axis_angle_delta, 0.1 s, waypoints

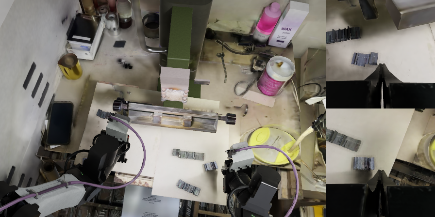R 242 -224 38, 79 28 -55, 33 -94 -1, 0. L 305 93 32, 84 -21 -50, -25 -97 -1, 0. Camera 9 -44 901, 43 2 -90, 9 -100 2

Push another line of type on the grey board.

right position: 0.0 -0.1 0.0; rotation: -0.72 -0.46 -0.51 0.5
left position: 0.3 -0.1 0.4; rotation: -0.34 -0.89 0.31 0.8
